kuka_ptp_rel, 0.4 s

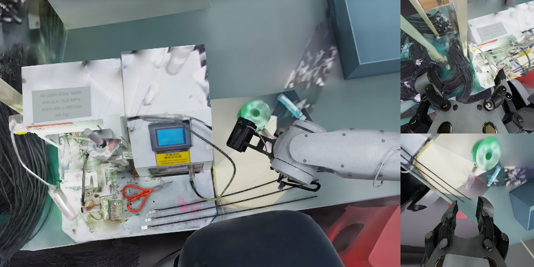R joints 9 -41 -21 -123 -16 23 72, 336 -169 168, 18 -2 -98, 81 -56 16, 43. L joints 103 -53 -146 -119 11 -32 -79, 354 454 360, 76 -31 -57, -37 -93 1, 121. Camera 186 39 1286, 19 -3 -98, -16 -99 0

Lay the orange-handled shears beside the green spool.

R: PTP_REL {A1 2.04, A2 -16.19, A3 2.47, A4 -5.22, A5 4.21, A6 10.04, A7 4.36}
R: GRIP(31.7)
